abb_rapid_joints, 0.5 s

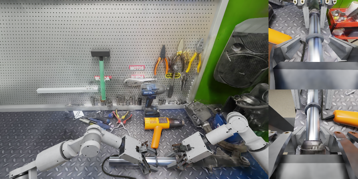R joints 115 -64 -95 -105 71 94 -44, 426 -176 33, 0 62 -78, 100 -1 0, 37. L joints 53 95 -42 -93 -41 63 15, 426 -104 36, 0 -76 -65, -100 1 0, 74. Torso joints 0. Base. Camera 103 -1 681, 83 0 -56, -1 -100 0
T_ROB_R: MoveAbsJ [114.6,-64.1,-95.3,-105.2,70.7,94.3,-43.8], vmax, fine, tool0;
T_ROB_R: g_MoveTo 36.9;
T_ROB_L: MoveAbsJ [52.9,95.0,-42.1,-92.6,-41.2,63.1,14.5], vmax, fine, tool0;
T_ROB_L: g_MoveTo 74.2;
Set_torso [0.0];
Set_base [0.0,0.0,0.0];

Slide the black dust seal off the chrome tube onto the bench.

T_ROB_R: MoveAbsJ [114.6,-64.1,-95.3,-105.3,70.7,94.3,-43.8], vmax, fine, tool0;
T_ROB_R: g_MoveTo 20.0;
T_ROB_L: MoveAbsJ [52.1,94.3,-40.5,-91.1,-42.6,60.5,14.8], vmax, fine, tool0;
Set_base [-0.1,0.1,0.0];
